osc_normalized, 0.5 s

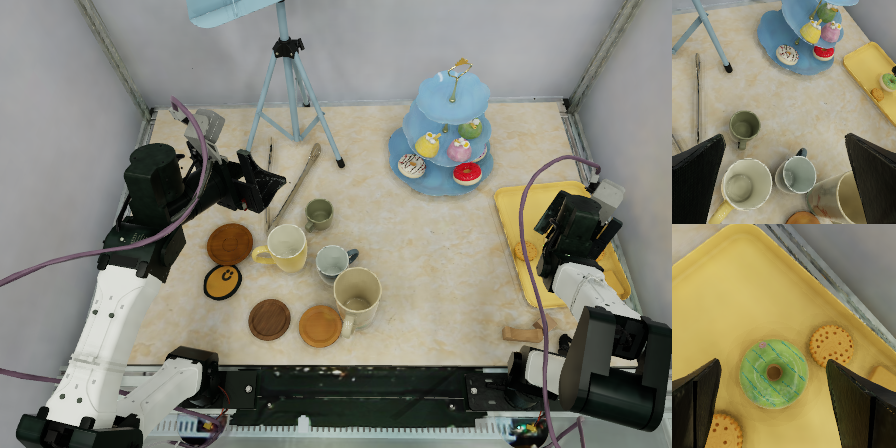R 312 -451 90, 67 -58 -46, -64 -77 4, 76. L 290 165 325, 75 -62 -25, -52 -77 37, 89. Camera -160 12 950, 49 4 -87, 1 -100 -4

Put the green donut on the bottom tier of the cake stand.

[-0.001, -0.001, -0.078, 0.007, -0.003, -0.002, -0.71, 0.000, 0.000, 0.000, 0.000, 0.000, 0.000, -0.99]
